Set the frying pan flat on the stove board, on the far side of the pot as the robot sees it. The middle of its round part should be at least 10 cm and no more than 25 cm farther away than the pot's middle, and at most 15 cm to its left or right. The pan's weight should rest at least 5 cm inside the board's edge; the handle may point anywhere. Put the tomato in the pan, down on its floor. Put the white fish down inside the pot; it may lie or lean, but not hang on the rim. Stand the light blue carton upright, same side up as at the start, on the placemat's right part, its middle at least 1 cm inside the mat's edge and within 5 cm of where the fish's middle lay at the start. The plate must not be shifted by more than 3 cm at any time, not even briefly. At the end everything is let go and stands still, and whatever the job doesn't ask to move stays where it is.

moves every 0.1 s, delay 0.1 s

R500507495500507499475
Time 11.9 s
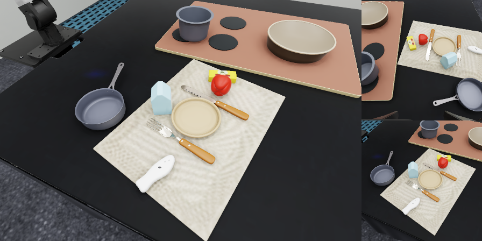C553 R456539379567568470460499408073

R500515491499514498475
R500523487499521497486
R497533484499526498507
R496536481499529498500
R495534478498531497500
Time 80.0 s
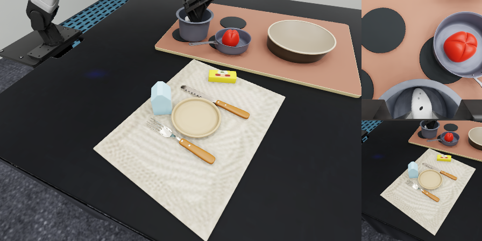C553 R512583417545589503504501400029

R500494501
R502494501
R503495501
R504496501
R504497501
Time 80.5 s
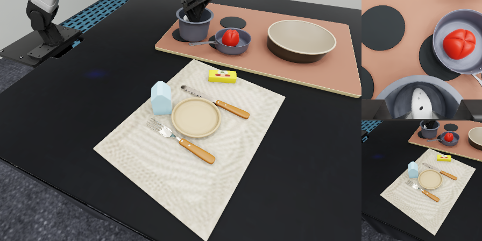C553 R512582417545589503504501400029

R504498501
R504498501
R503498501
R503498501
R503498501
R503498501500500499514
R503498501500500499513
R503498501500500499513
R502499501
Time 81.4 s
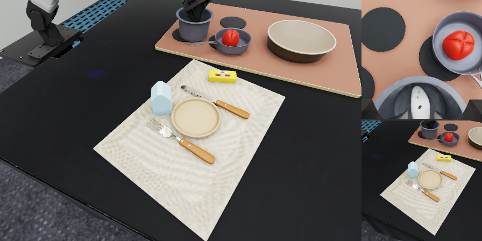C553 R512581417546589503504501400043

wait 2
R500502500
R500502500
R499493501
R497483500
R493466500
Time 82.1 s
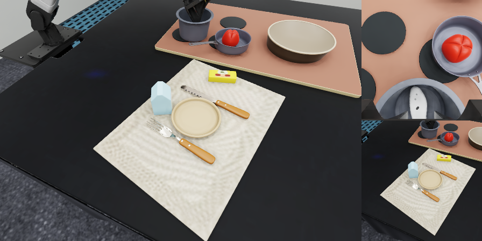C553 R514578417548588503504501400042

R487455500
R481455493500500504500
R475462485500500505500
R467487472500500506500
R464501461500501506500
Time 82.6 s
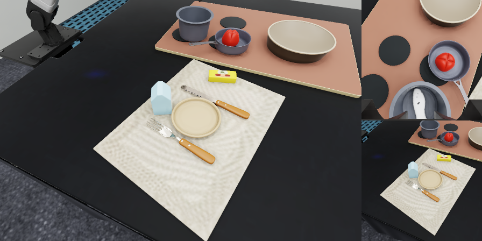C553 R513559416553585502503501400042

R466507452500501503500
R478507450500500497532
R486507454500498493532
R490507459500497491520
R492505460500496490500
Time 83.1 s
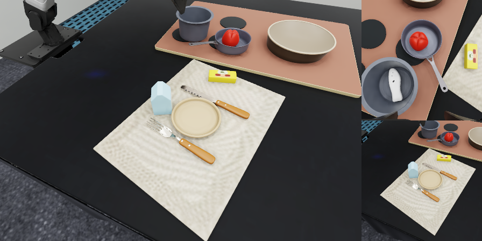C553 R499560397551586499497500400075

R492505459500496490500
R491504458500496490500
R489505457500496491500
R488506458500496491500
R488507459499496491500
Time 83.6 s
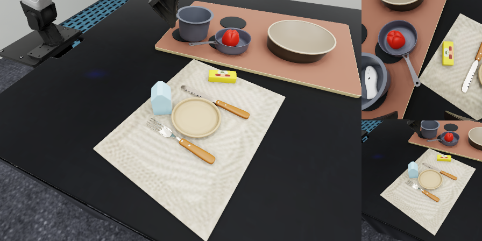C553 R494561379559581497495501400074

R487508460499496492500
R487507461499496492500
R486507460499496492500
R485507460499496491500
R484507460499496492500
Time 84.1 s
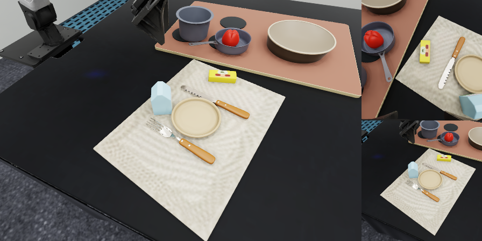C553 R488563362566575495492500400074

R484508461499495492500
R485508462499495492500
R484510462499495492500
R484512464500495493500
R489514476500495495500
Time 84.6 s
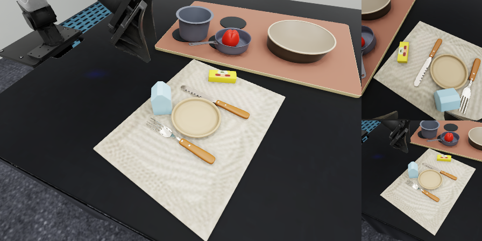C553 R481561345573568492490499400074

R492519480501495496500
R494523483502495497500
R494526483502495498500
R493529482503497499500
R496534484503497500500
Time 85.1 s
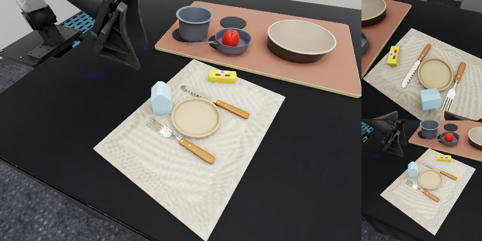C553 R478560337577563491491497400074

R499535489503497500500
R501534492503497500500
R501533493503497500500
R500534492503497500500
R498536492503498501500
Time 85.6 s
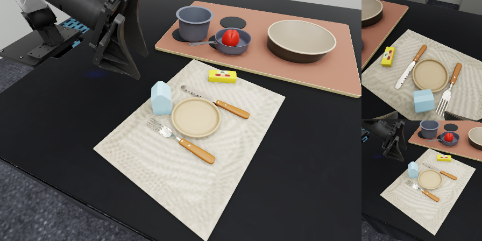C553 R480562333579560491491497400074

R497537492504498501500
R496535495504498502500
R496534498504498502500
R496532500504498503500
R496532500504497503500
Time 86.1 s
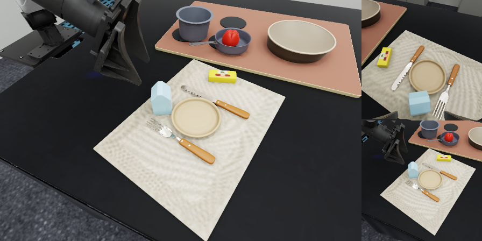C553 R480563331580559491491497400074

R495532501504497503500
R495531500504498503500
R495529501504498503500
R496519501503499502500
R499505500
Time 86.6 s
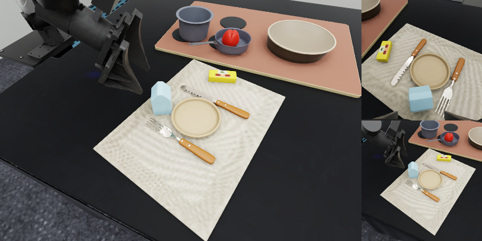C553 R478572332578562495493501400074

R501496499
R502494499
R501495499
R500496499
R500496499
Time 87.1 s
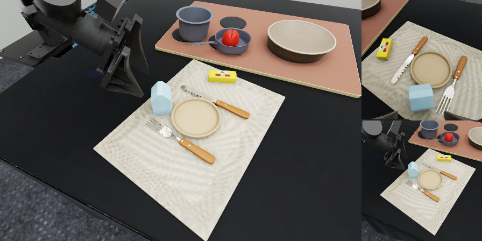C553 R479572332579562495494501400074

R500496500
R500497500
R500497500
R500497500
R500497500
R500497500
R500497500
R500497500
R500497500
R500497500
R500497500
R506505499500499500500
R512513499
R517521499500497500500
R520528498500497500500
R521533499501497501500
R521531501501496501500
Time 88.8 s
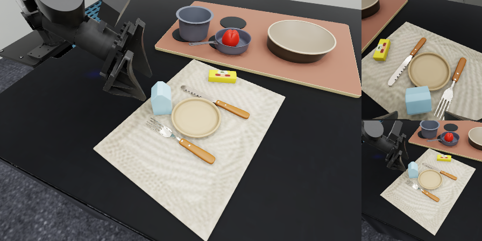C553 R481576330579561495494500400074

R518521501500497501500
R517515499
R516513498
R516515498499498500500
R514520500
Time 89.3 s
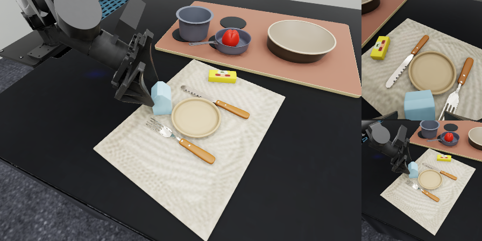C553 R484579330579561496496499400074

R514521501
R514521501501498501500
R513519501
R511516501
R509513501
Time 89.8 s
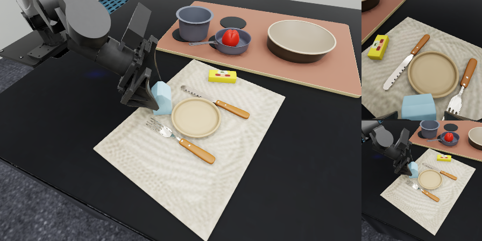C553 R486582330579561497497500400074

R509512501
R509512502
R508512502
R507511502
R504508502
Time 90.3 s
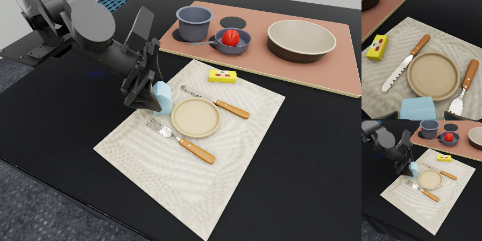C553 R488585330579561498498500400074

R501503500
hold
R500498498
R500498498
hold
